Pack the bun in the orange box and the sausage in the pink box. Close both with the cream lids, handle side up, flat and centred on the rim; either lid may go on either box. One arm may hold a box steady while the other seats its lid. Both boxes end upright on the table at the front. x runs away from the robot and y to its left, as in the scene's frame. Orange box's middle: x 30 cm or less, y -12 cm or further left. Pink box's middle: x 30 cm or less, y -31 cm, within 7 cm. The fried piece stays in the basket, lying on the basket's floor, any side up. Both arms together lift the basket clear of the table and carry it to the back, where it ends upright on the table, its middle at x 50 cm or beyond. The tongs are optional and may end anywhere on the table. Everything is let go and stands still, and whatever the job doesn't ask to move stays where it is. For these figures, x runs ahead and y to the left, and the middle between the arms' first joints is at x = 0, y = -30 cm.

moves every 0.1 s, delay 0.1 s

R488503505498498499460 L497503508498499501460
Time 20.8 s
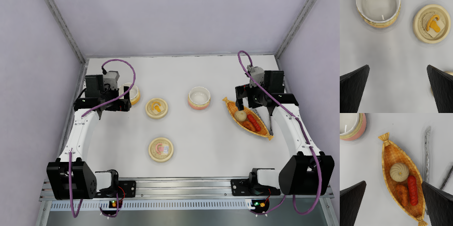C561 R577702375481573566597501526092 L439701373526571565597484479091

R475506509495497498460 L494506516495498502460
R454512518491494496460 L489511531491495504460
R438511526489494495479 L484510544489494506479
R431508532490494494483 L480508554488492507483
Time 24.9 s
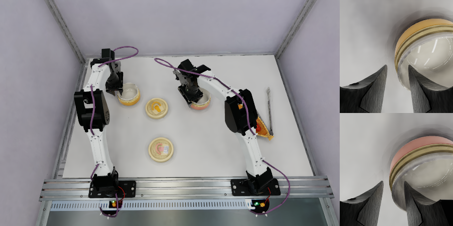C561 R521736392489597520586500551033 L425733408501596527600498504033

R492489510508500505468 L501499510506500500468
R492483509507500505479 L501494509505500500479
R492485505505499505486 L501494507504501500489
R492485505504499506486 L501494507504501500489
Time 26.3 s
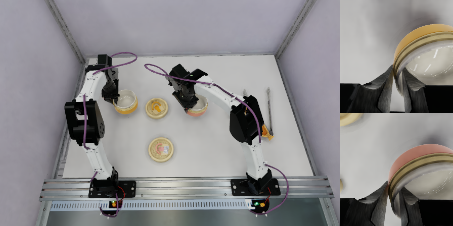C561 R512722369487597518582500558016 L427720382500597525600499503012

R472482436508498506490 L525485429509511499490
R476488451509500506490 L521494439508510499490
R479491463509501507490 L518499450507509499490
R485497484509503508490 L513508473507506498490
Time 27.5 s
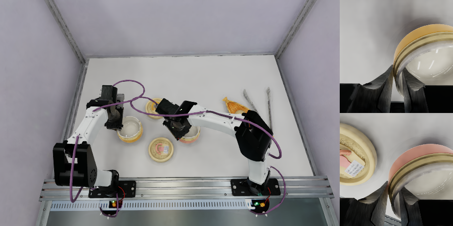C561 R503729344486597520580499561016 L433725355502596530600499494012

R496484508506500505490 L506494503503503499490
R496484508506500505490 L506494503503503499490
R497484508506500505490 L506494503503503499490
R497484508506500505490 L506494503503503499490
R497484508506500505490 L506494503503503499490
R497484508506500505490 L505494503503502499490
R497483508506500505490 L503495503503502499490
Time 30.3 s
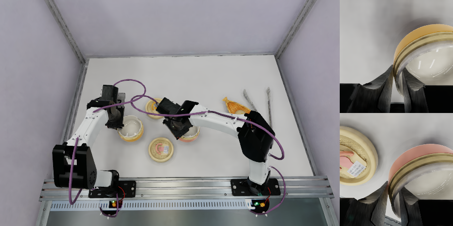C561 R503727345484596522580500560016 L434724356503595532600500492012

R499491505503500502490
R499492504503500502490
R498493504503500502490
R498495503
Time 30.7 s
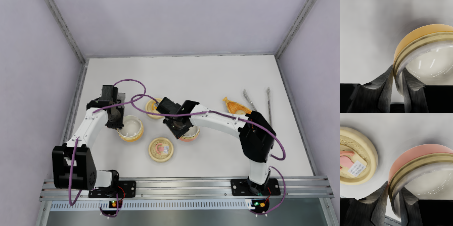C561 R503726345483596523580500560016 L434724356503594533600499491012

R499498502
hold
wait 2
R500508501 L500508499
R501517500 L501516497
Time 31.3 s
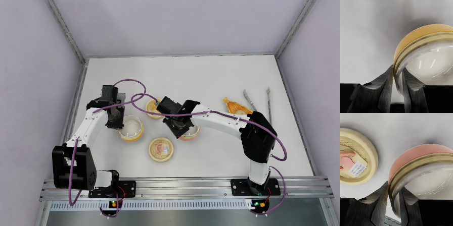C561 R503725346482595525580499560016 L435724356504594533600499491012

R503525499 L501521496
R503529499 L501522497
R500526501 L501518502
R497522502 L502516505
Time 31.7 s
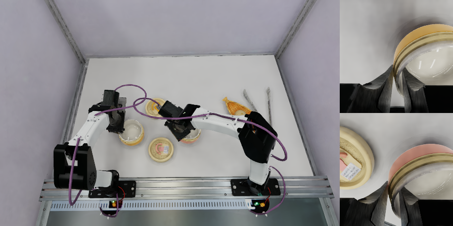C561 R505732344483595524580499560016 L435731353504595531600499491012

R496521503 L502515506
R497523502 L502517505
R498520501499500499516 L501514503499500500519
R499517500499499499516 L501510502499500500519
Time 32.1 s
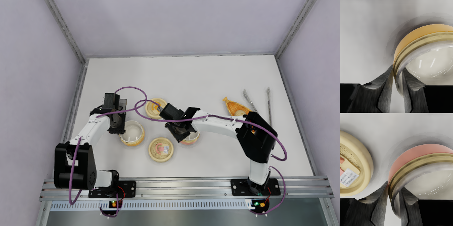C561 R504735345480595526580500560016 L435734354504594534600499491012

R500515500499500498515 L501506502499500500518
R501516498497499497500 L500506499
R503516496496499497500 L499507497497499501500
R503516495496499497500 L499507496496499501500
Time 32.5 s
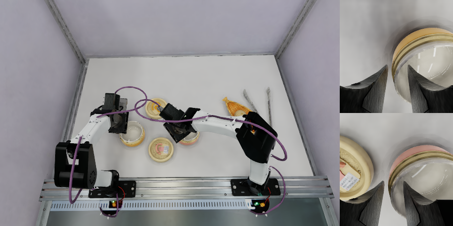C561 R503735346479594528580500560031 L435734355506593536600498491030

R503516495496499497500 L499507495496499501500
R503503495496499496500 L498500495496499501500
R504490494496499496500 L498493495496499502500
R506466495496499496500 L498479495496499502500
R507443497496499497500 L498466496496499502500
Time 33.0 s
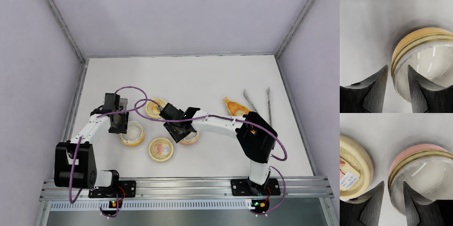C561 R503733346480594528580499560031 L436734355506594534600497491030

R530448507497499498538 L496452498497499502500
R555465513497498498538 L494447495497499502500
R579493517496498496528 L479458488495503502500
R585511516494496495500 L464470483494507502500
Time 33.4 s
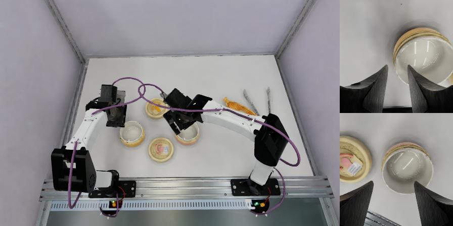C561 R514714354477591534582499557068 L435718358507592539599497490030

R579518514493493496500 L451483480494510502500
R571517516493491498500 L447489480495513502500
R566514519495490501500 L450490484496517502500
R564512520496489502500 L452489487498519501500
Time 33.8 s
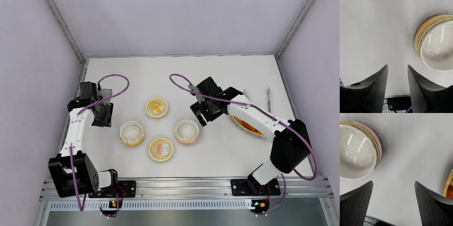C561 R542716362483593534584496554069 L418714354507593536599498486030

R562512520497488503500 L456490490498519501500
R561511521497488504500 L460493491498519500500
R559511521497488505500 L471502491496517499500
R557512521497488506500 L480506492496515498500
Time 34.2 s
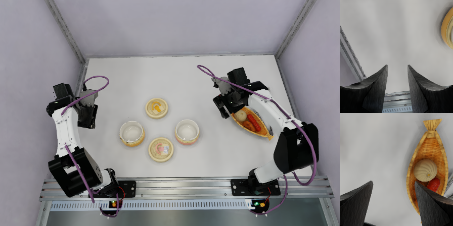C561 R566716371483592535584494554069 L404710352510592538597500475030

R542516518496487506500 L491511494496511498500
R527520516496487507500 L496513496496508498500
R508526509495488507500 L499511497496505497500
R495529504495490507500 L500510497496503497500
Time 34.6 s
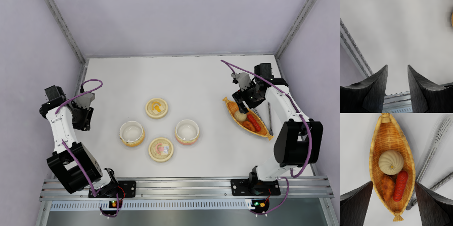C561 R583718376482592535582494557069 L401712351513592537594501466030

R490524503496492507500 L501510496496501497500
R488522501496494507500 L501509496496501497500
R488521498495495507500 L502509496496500497500
R487521497494496507500 L502509496495500497500
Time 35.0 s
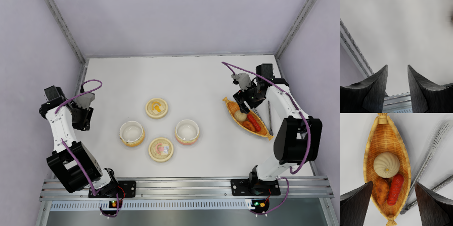C561 R583719377481591536580493560069 L401712352513592537594501465030

R488520496493496507500 L502509495495500497500
R488519496493496507500 L502509495495500497500
R489520495493497507500 L502509495495500497500
R488519495493497507500 L502509495495500497500
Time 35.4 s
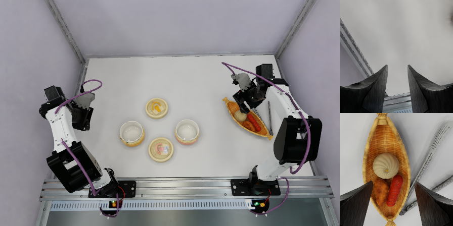C561 R583720378481591536579493560069 L401712352513592537594501465030

R488519495493497507500 L502509495495500497500
R488519495493497507500 L502508495495500497500
R488519495493497507500 L502506495496500498500
R488519495493497507500 L502503495
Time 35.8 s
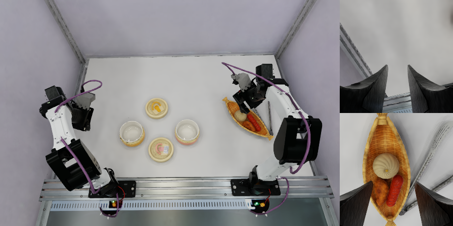C561 R583720378481591536579493560069 L401714352514593535594499465030

R489517495494497507500 L502501496
R492512496495498505500 L502501496
R495504498498498503500 L502501496
R496500500 L502501496
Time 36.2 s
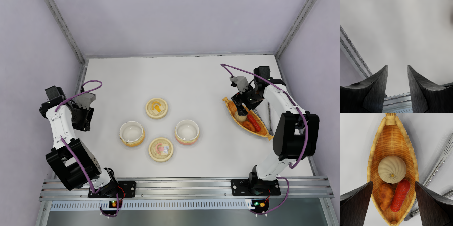C561 R581725376476592530579500562069 L401714352515593535594498465030

R497499500 L502501496
R498499500 L502501496
L501501497
L501501497
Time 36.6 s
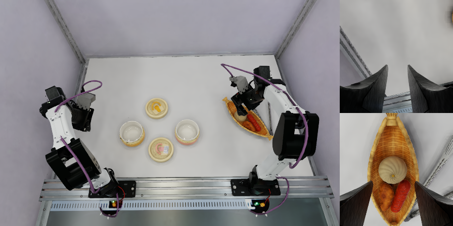C561 R581725376475592530578500562069 L401714351515593534594497465030

L500500498
R498499500
hold
hold
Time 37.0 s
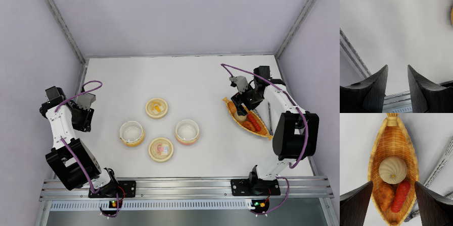C561 R580725376475592530578501563069 L401714351515593533594497465030

hold
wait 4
R500510499
R500521498
R500531498
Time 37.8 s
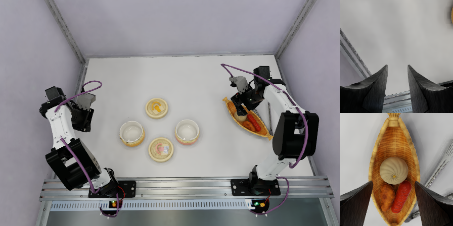C561 R580725376474592530578501563069 L401714351515593533594497465030

R500538498
R500537501
R501533504
R501522505504500500474
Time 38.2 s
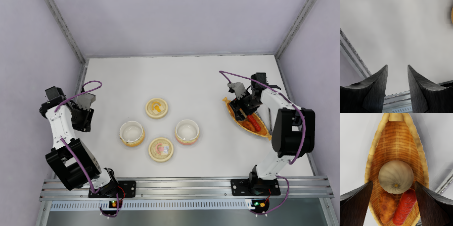C561 R580735374474593527578503563068 L401714351515593533594497465030

R501516504503499500474
R500514502502499500482
R500509501501499500494
R500509500501500500494
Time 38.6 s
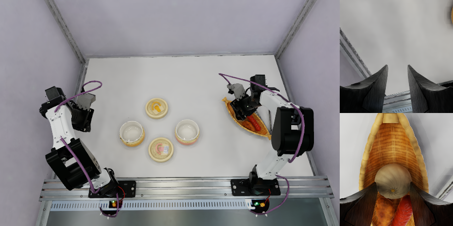C561 R580737376474592529578502563049 L401714351515593533594497465030

R500509500501500500494
R500509499501500500504
R500508499
R500494499
R500480499
R499455499
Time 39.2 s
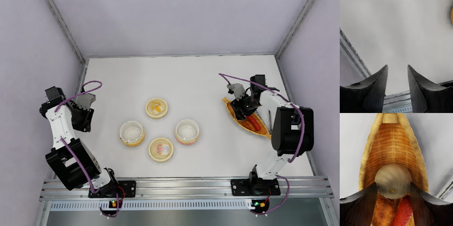C561 R580737376474592529577502563049 L401714350515593533594497465030

R498431499
R480423496503498501500
R462426488503497502500
R438454477501495503500
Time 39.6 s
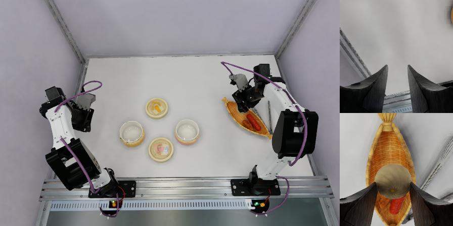C561 R577718379473590533576499565049 L401714350515593533594497465030

R423477472498495503500
R421492474499496503500
R423496478500499503500
R426497483503500503500
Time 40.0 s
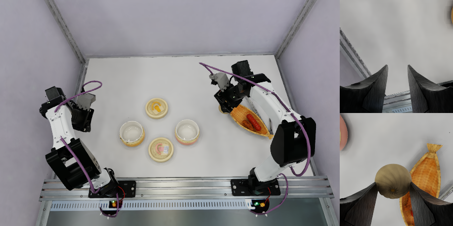C561 R550713371465590526566504575049 L401714350515593533594497465030

R426496488505501503500
R425497492506502504500
R423497495506502504500
R421496499507502505500
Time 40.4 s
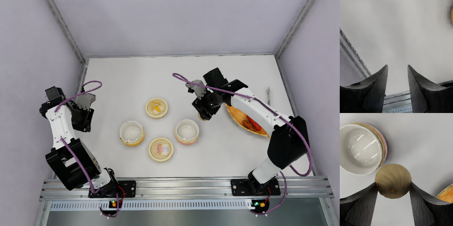C561 R529713364461589524560505580049 L401714350515593533594497465030

R418492502508502506500
R417491501509501507500
R416490501509501507500
R416491500508501507500
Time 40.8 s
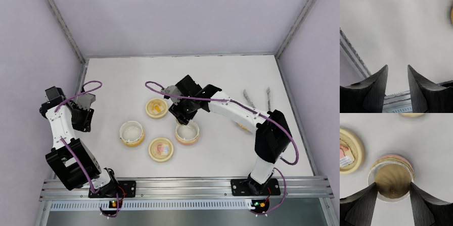C561 R504714359457587522554505584049 L401714350515593533594497465030

R416491499508500507500
R416491499508500507500
R416491498508500507500
R417491496507500507500
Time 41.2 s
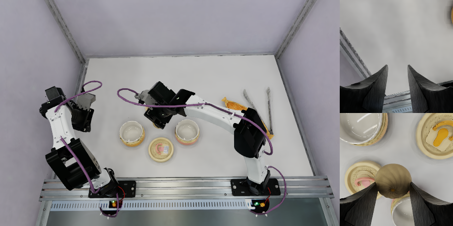C561 R478714356451584522547504588049 L401714350515593533594497465030

R420492494506500506500
R436499494505500503500
R451505495504501501500
R475514498502503497500
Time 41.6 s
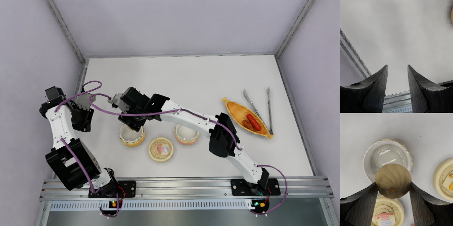C561 R452713354443579523541503591049 L401714350515593533594497465030

R490518502500505495500
R499513504500505495500
R502505504501505497500
R501497504502505499500
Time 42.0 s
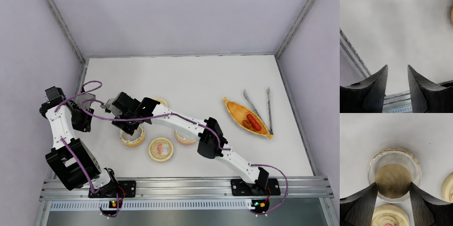C561 R447720352447582520540503592049 L401714350515593533594497465030

R501493505503505501500
R499492505503505501500
R498492506503505502500
R498492506503505502500
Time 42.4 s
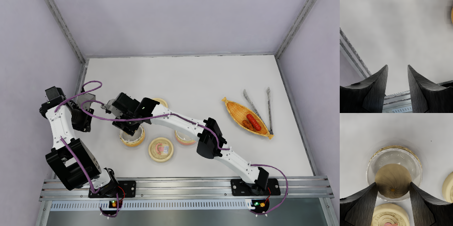C561 R448720352448583520540503592049 L401714350515593533594497465030

R498493506503505502500
R498493506503505502500
R498493506503505502500
R498493506503505502500
R498493506504504502500
R498493505503504502500
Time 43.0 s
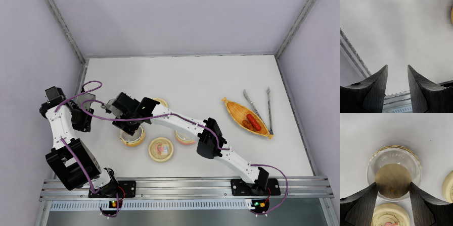C561 R448720353449583521542502591049 L401714350515593533594497465030

R497494504503503502500
R497494503502502502500
R497494502502501502500
R497494502502501502500
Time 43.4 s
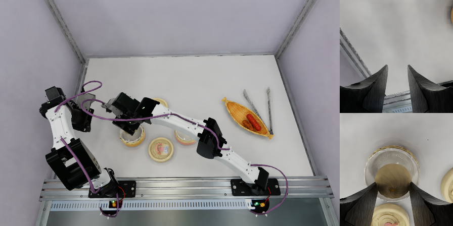C561 R448720353449583523543502590049 L401714350515593533594497465030

R497494502502501502500
R497494502502501502500
R497494502502501502500
R497494502502501502500
R497494501502501502500
R497494501
R497495500
R498495499
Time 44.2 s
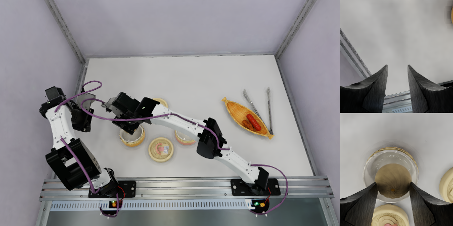C561 R448720354449582524544501590049 L401714350515593533594497465030

R498495499
R498495499
R498495498
R498495498
R498495498
R498495498
R498495499
R498495499
R495506497500499500500
R492516496499499499500
R491524496499499498500
R492532497498499497500
R495537497498499495500
R497536498498499496500
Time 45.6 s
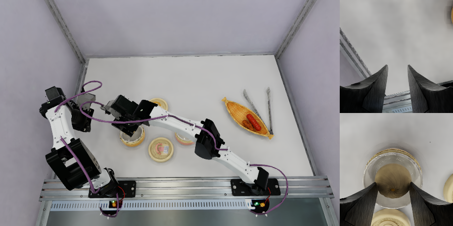C561 R446725353450584523543501590049 L401714350515593533594497465030

R497534499498499496500
R497532499499499497500
R498527499499499497514
R499521498499499498514
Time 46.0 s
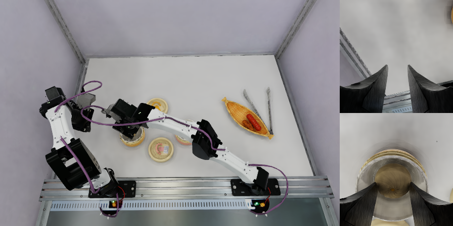C561 R446732353453585522543501590050 L401714350515593533594497465030

R500516498499499498512
R500513497
R501512497
R501511497
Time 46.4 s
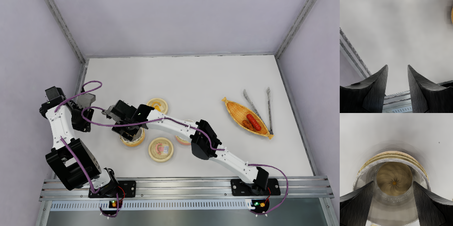C561 R445734353453585522543501590063 L401714350515593533594497465030

R501512497
R501497497500499500500
R501483497501499502500
R504458497503499506500
R506432497505499510500
R529426500504503510478 L512500507500503500522
R548428505504507510478 L523501513500506500522
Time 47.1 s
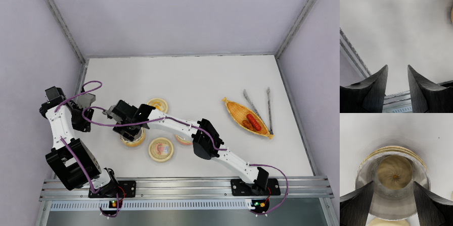C561 R448730352452585522543501590060 L401714350515593533594497465033

R570450508502510506484 L543501524500511500516
R577469515500513504500 L558501533500514500500
R578486519500514502500 L566501539500515500500
R579496516499514500500 L567501542499514500500
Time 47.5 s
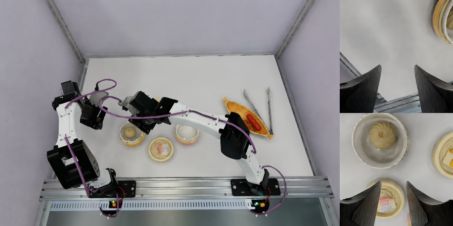C561 R469715352451583527551502586041 L414714356519593530587497451052

R579498512498513499500 L565500547500513500500
R579494510499513500500 L565498550501513500500
R579490510499512501500 L566497550502513500500
R581492509499512500500 L567497549502514500500
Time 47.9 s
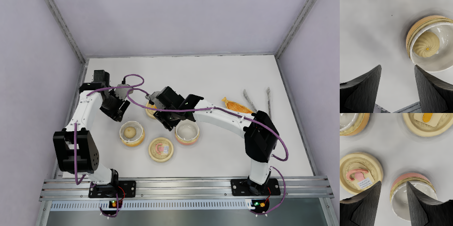C561 R494716356459586531563502578041 L435715368524594523576496435052

R581495507498511500500 L569498548502514500500
R581499505497509498500 L570499546501515500500
R582502501495508497500 L569499543500515501500
R583504499494507496500 L568500539499515501500
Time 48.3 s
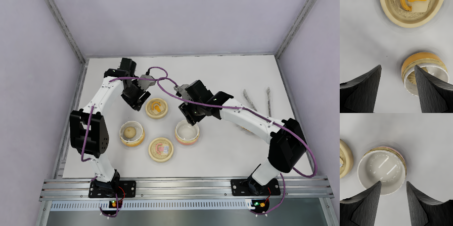C561 R523713361466585539577502564041 L459715384529594520560498420052

R584506496493506496500 L554506529498512501500
R584507493493505496500 L541511519497510501500
R583508492492505496500 L523517508497506501500
R582508491492504496500 L514520505498504501500
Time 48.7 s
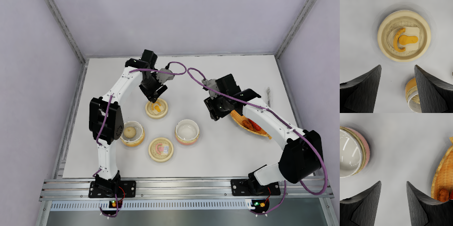C561 R547712364474587542585501552041 L473717392530594516552498415052

R580508491491503497500 L510514503
R579509490491503497500 L509511503
R575509489491502498500 L508511502
R571508491492502499500 L508511501
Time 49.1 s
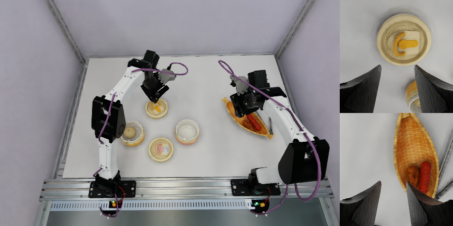C561 R575713366483590541592499539041 L474719393530594515552498414052

R553511493493499500500 L507511500
R537514496494497501500 L507511500
R516518497496494502500 L507511500
R503522497497493503500 L507510500
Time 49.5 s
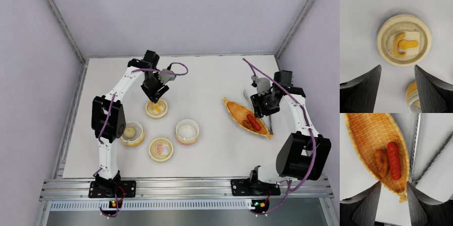C561 R596716365490592537595498532041 L474719393530594516552498414052

R498525498498494503500 L507510500
R495530496498495504500 L507510500
R495525497497496504500 L507510500
R495517498498496504500 L507510500
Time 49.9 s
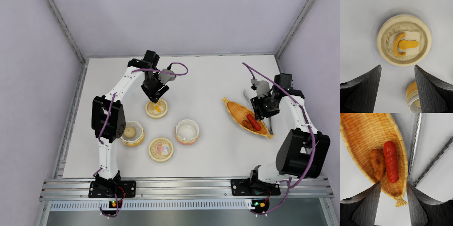C561 R596721364489592537594498534041 L474719393530594516551498414052

R495510499499496504500 L507510500
R495508498499497504500 L504507500
R494508496498497504500 L501504501
R494509494497497504500 L500500501
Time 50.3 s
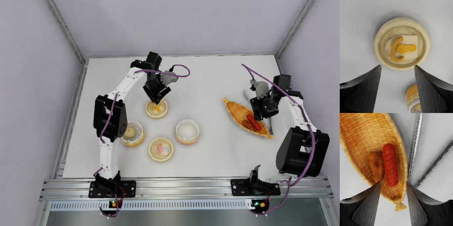C561 R596722366489592538594497535041 L476721393530594514550497413052

R494509494497497504500
R494509494497497504500
R494509494497497504500
R494509493497497504500
R494509493497497504500
R495508494497497504500
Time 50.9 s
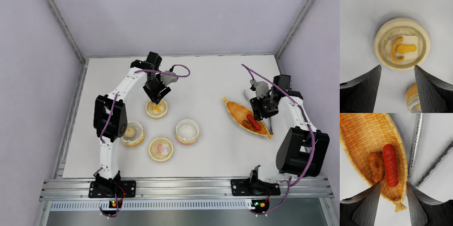C561 R596723365488592537594498535041 L476721393530594514549497413052

R496506495497498503500
R496506496498498503500
R497506496497498503500
R497506496498498503500
R496506496498498503500
R497505496498498503500
R496505496498498502500
R497505495498498502500
R497505496498498502500
R497505495498498502500
R497505496498498502500
R497515497498495502500 L501507500500497500500
R497524499498492502500 L503514500500495500500
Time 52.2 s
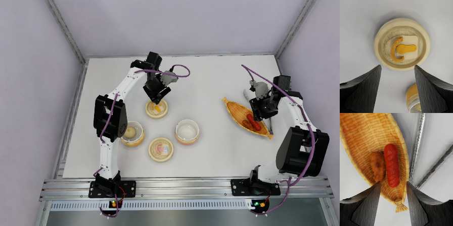C561 R596723365487592537593498536041 L476721393530594514549497413052

R497532499497493503500 L503520499500495500500
R497535499498494503500 L503523498499494500500
R497532500499496502500 L503522499500495500500
R497529501501497502500 L504521500500496500500
